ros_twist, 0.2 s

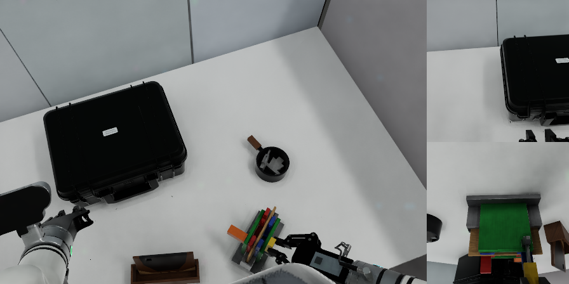R 206 -154 146, 67 55 -50, -63 78 0, 15. L 384 178 177, 62 -1 -79, -2 -100 0, 19. Camera 90 12 841, 45 -17 -88, -35 -94 0

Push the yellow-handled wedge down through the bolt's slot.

right_twist: {linear: {x: 0.001, y: -0.001, z: -0.053}, angular: {x: 0.00, y: 0.00, z: 0.00}}
right_gripper: {position: 0.000}
left_twist: {linear: {x: 0.000, y: 0.000, z: 0.000}, angular: {x: 0.00, y: 0.00, z: 0.00}}
left_gripper: {position: 0.019}
